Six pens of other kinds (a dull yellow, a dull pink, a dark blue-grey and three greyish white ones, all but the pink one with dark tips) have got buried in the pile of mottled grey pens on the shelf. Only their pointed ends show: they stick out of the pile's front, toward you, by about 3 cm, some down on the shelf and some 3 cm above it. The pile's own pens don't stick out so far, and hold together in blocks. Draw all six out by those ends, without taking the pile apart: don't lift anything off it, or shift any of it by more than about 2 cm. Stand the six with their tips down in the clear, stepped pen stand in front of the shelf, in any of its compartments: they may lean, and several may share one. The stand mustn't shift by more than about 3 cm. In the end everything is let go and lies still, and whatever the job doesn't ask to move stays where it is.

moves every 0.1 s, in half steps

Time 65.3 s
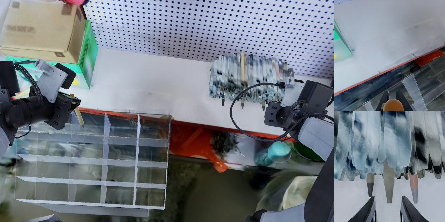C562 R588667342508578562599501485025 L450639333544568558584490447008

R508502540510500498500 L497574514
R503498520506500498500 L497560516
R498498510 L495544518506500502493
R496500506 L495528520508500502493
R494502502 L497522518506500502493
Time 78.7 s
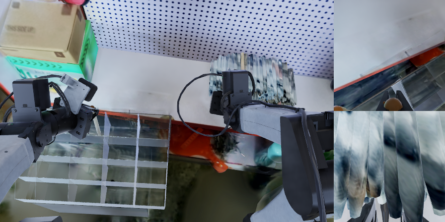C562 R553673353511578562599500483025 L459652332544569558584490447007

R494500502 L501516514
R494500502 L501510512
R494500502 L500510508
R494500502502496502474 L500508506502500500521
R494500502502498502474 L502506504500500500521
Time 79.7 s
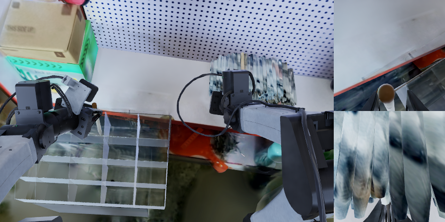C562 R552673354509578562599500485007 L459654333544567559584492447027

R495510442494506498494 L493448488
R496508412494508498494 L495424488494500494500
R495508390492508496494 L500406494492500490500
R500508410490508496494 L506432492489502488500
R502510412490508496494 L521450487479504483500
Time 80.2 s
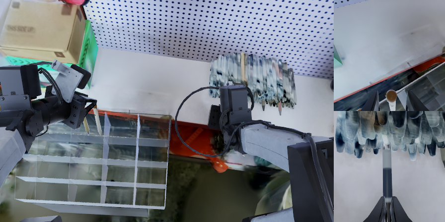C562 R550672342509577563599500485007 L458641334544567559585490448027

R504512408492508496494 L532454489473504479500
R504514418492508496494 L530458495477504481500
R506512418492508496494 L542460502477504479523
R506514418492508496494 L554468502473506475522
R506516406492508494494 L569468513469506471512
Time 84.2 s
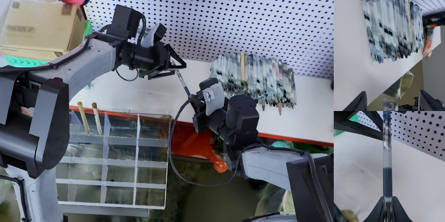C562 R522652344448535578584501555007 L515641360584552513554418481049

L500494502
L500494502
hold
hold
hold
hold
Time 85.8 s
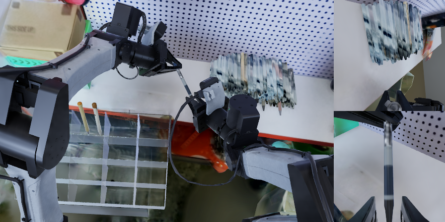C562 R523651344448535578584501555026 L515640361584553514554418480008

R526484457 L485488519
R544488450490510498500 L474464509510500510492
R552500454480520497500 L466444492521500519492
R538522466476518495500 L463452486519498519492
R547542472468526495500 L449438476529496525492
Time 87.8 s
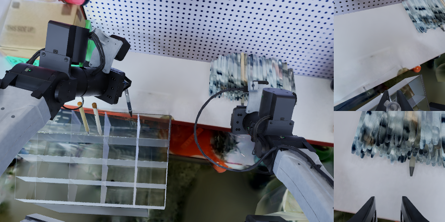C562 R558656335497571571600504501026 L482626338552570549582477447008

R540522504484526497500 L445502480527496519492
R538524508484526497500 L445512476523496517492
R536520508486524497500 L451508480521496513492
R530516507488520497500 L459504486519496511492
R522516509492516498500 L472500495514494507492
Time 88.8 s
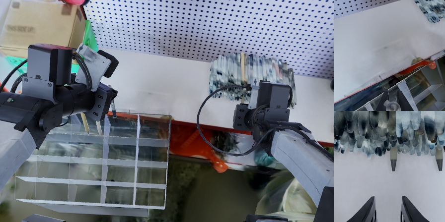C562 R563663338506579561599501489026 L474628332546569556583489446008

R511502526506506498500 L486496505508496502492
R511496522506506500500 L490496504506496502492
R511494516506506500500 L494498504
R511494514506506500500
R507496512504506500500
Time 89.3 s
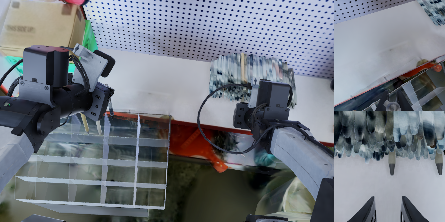C562 R564663339507579562599501488026 L473628333544567560585492447008

R507496512504506500500
R506498510
R506500508
R504500504
hold
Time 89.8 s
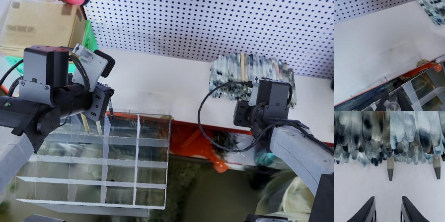C562 R565663340508578563599501486026 L473628333543568560585492447008

hold
hold
hold
R505518522 L502524498
R508534544 L502546498
R510544552 L500564500
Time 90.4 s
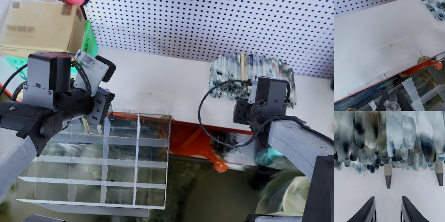C562 R566667344509579561599501484026 L472633332543569558585491447008

R506538550 L500562506
R504520544506496500500 L503556512
R502512540508496500500 L505556516506502498492
R499508528506496500500 L505554516
R499510518 L505548516506502498492
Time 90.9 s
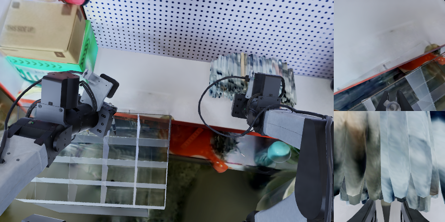C562 R567672351510578562599501484026 L472647331543570557585491448008

R496506510 L505536514508502498492
R496504506 L505530514508502498492
R496500504 L505520514506502498492
R496500504 L505516514
R496500504 L505510512
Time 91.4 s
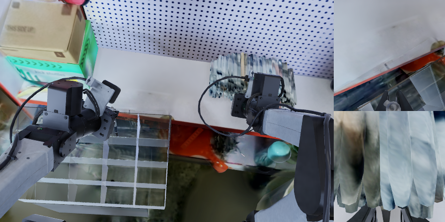C562 R568673351510578562599501484026 L472653332543568559585492447008

R496500504 L504510508
R496500504502496500474 L502510504500502500520
R498500504502496498474 L502508502500502500520
R498500502500498498491 L502508502500502500516
R500500502500500498493 L502508502
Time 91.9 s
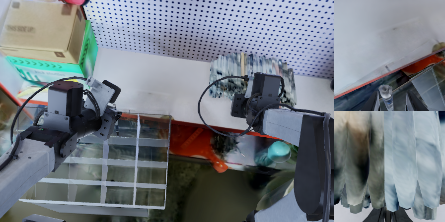C562 R567673352508578562599501485008 L472653332544567560585492447027

R498500502500500500493 L502508500
R500500500500500500493 L502508502
R495506472496500500493 L498480494
R489512442492502500493 L493450486
R484512415490502500493 L493430486492500492500
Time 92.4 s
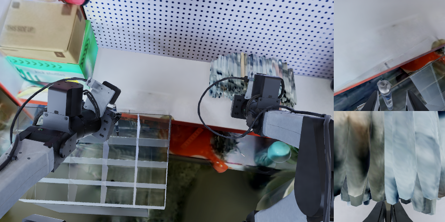C562 R567673351509577563599501485008 L472653331543569558584492447027

R487510388490504500493 L496414492489500486500
R488510406490504500493 L498438494485500487500
R488512406490504500493 L505454488477502485500
R488516404490504502493 L513456487471502481500
R488520414488504503493 L512462493477502483500
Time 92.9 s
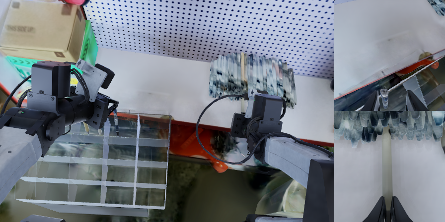C562 R565672335509578563599500486008 L472639333548568555583484447027

R488520412488504503493 L518462501475500479523
R488520410488504503493 L524468505471500477523
R487524398488504503493 L535464518467500475512
R489526398486504503493 L539460526469500473500
R490526408486504503493 L545468526467500473500
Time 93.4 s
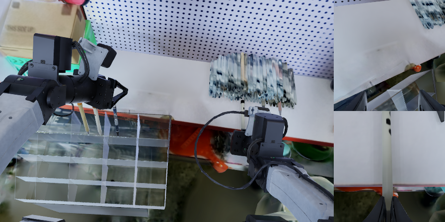C562 R563672323509577563599500486008 L477633339556569546581468450049

R490530412486504503493 L549476522467500471500
R487500429494494504493 L549482522467500473500
R483470443500484506493 L551484520469502473500
R484466457502482506493 L543484512475502477500
R471470471500476506493 L543486512475502479500
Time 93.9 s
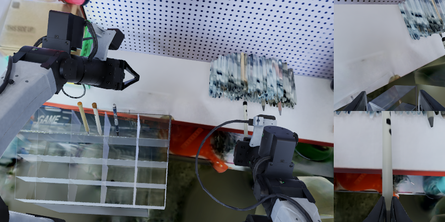C562 R562664317505570571600501492008 L484632346564567536576451457049

R455470488500470508493 L545486514475502477500
R456474494500472508493 L541486514477502481500
R446470508508470508493 L543490516477502479500
R435470521512468507493 L545492516475502479500
R439476521512472507493 L541490514477502481500
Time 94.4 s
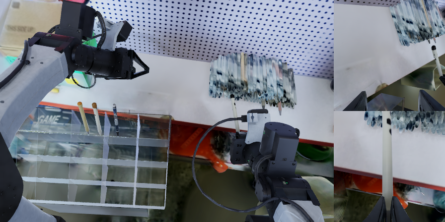C562 R554658319491566574600504509008 L490632352571564529570440462049

R438468537520472507493 L545492514475502479500
R436470545522472509493 L547494514475502479500
R440472543522474507493 L543492512477502481500
R436470549526472509493 L545496514477502479500
R430468553530470509493 L547496516475502479500
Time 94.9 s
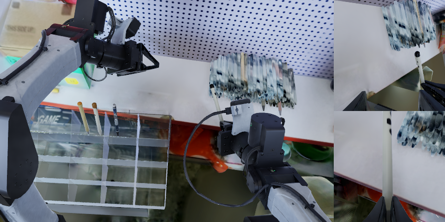C562 R543657327477560576597505526008 L496634356577561522564429470049

R438466549530474509493 L543494514479502481500
R434466551531472511493 L547498514479502479500
R430462555535470510493 L548500510479502477500
R436466549530472509493 L547498510481502479500
R438464545530472509493 L548502510487502485500
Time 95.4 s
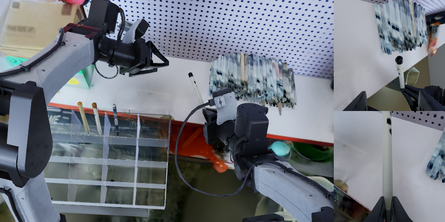C562 R532657337462550578591504542008 L503637359582556515558421479049

R446460541530476509493 L548500508491502488500
R450466536526478509493 L546498508496502492500
R455472526520480507493 L542498508498502492500
R461474520518482507493 L534500508498500494500
R468478511514486505493 L524498509
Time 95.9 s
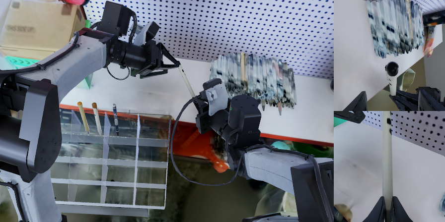C562 R525654344452539579586501551008 L510639359584553513555419480049

R478484501508490506493 L522500507
R484488495504492504493 L520504507
R488490493502494504493 L522506505
R490494492 L522510505
R492496492 L522510507
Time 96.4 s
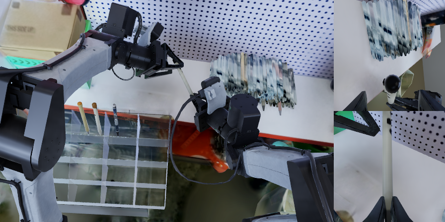C562 R524652345450536579584500554008 L513640360584552513554418480049

R492498492 L516506507
R494498494 L510504508
R498498494 L506500506
L506500506
L506500506
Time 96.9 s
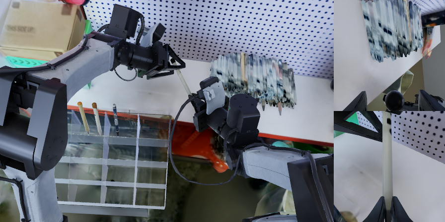C562 R523651344448535578583500555008 L514641360584552513554418480049

R502504498 L506500506
R502508498 L504498504
R502508498
R502508498
R502508498
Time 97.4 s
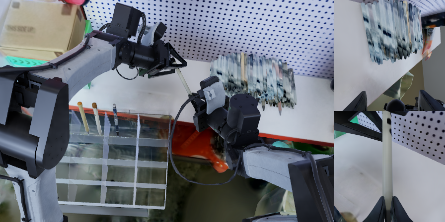C562 R523651344448534578583500555008 L515641361584552513554418481049

R502508498
R502506498
R502506498
R502504500
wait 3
L500500500500500500460
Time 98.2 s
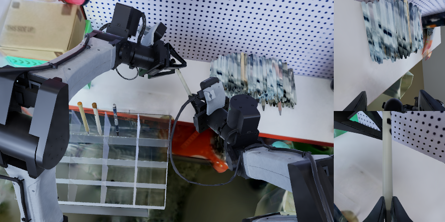C562 R523651344448535578583501555008 L515641361584552513554418481049

L500500500500500500460
L500500500500500500469
L500500500502500500489
L500500500502502500493
L500500500502502500493
L500498500502502500493
R502502498500500500519
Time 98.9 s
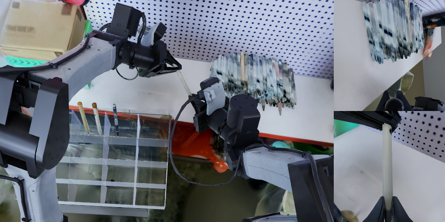C562 R523652344448535578583501555008 L515641361584553513554418481008

R502500496500500500519
R513492477500500500515 L494492510
R524484459 L487486521
R550480450492510498500 L480462511510500510493
R568482455486520497500 L474446495519498519493
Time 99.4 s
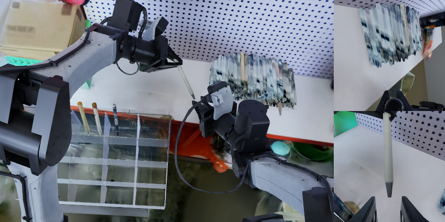C562 R528648339451535580586502552025 L515639363583554513555420477008

R553498468484518495500 L471454489519498519493
R561524471474520493500 L461440476527496523493
R573538473468526493500 L452428466535498526493
R563528479474522493500 L458438468531498523493
R567512485480524493500 L450452458531498527493
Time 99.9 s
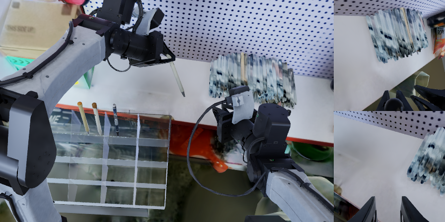C562 R540650335464546581592506538025 L510630360576561522564431467008

R572506491480526493500 L444474453531496531493
R560500495484520493500 L450492454523496527493
R568500497484522493500 L446484454527496529493
R572504495482524491500 L442480455533498529493
R560502497486520493500 L450486458529498525493
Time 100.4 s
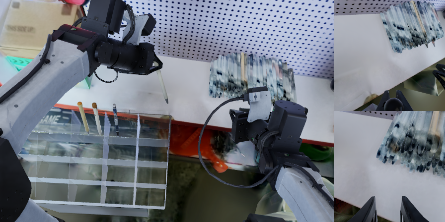C562 R553653333478557579597508522025 L501627352566567533574448458008

R568506497482522491500 L446486456533498527493
R574512499480524491500 L444488457537496530493
R562508499484520491500 L450494464531496525493
R568508501482522491500 L448488466535496526493
R572510501482524491500 L445488469539496526493
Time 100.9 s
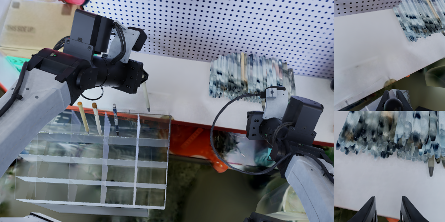C562 R567656333493569572600507503025 L491626341554571545581469450007

R562506503484520491500 L453496470533496525493
R560510505486520491500 L456498468529498521493
R550510506488516493500 L463498474527498515493
R548510510488516493500 L463508470523496513493
R545504510490516492500 L467506473521496511493
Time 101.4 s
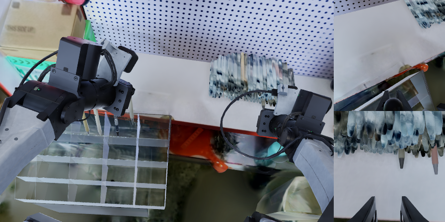C562 R578660334504576564599504490025 L484628333546571553583485447007

R535498510494512492500 L475498485518496507493
R525498513498508494500 L486494495516496505493
R517500515500506496500 L492492500512498501493
R513502519 L494492502510498502493
R511498524504502498500 L494492502510496500493
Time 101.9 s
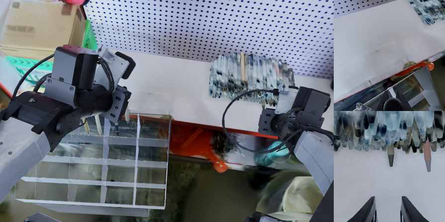C562 R580663334507580560599502486025 L483629332544570556584490446007

R511492530508502496500 L494492502508496500493
R511490532510502496500 L494492502508496500493
R511486530510502496500 L496492502506498498493
R511482526510502496500 L498494502
R509478522510500496500
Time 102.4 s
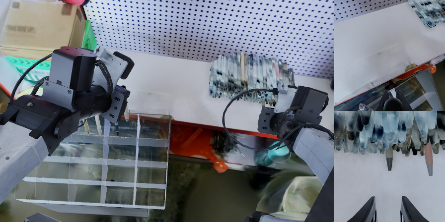C562 R581665336507580560599502485025 L482628332544568559584492447007

R509478520510500496500
R509480518508500496500
R509480518508500496500
R507484516506500496500
R504490510
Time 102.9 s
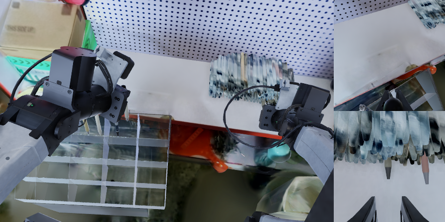C562 R582663338508578562599501485025 L482628332544568559584492447007

R502496504
hold
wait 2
R501518522 L500524498
R502536544 L500546498
R502544554 L500564498
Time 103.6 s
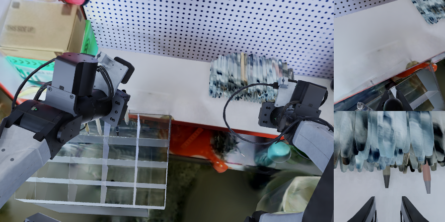C562 R583667342508579561599501485025 L482633331544569558584491447007

R502538552 L502562504
R506522544506502500500 L504556510506500498493
R506512540508502500500 L507556514508500498493
R503508528506502500500 L507554516506500498493
R501508520 L507550516
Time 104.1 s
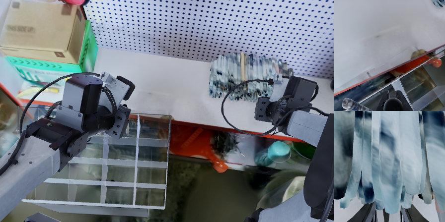C562 R584672349509578562599501485025 L481647330543570557584491447007

R499506512 L505538518506498498493
R496504506 L505530516506500498493
R496500504 L503522514
R496500504 L503518512
R496500504 L504514510
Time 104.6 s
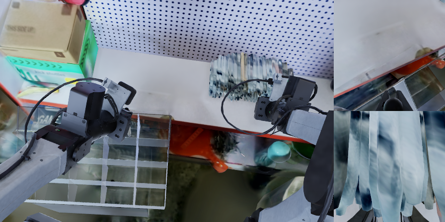C562 R584673349509578562599501485025 L482652331544568559584492447007

R496500504 L504514508
R496500504502500500474 L502510506500500500521
R498500504502500500474 L502510504500500500521
R498500502502500500491 L502508502500500500516
R500500502502500500493 L500510502
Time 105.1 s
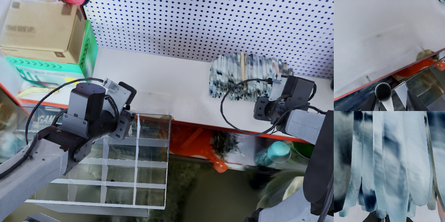C562 R584673350510578562599500484008 L482653331544567560584492446027

R500500502502500500493 L500510502
R500500502502500500493 L500508502
R495504472498496502493 L496482494
R489510440492494504493 L491452488
R484510413492494504493 L491434486492500494500
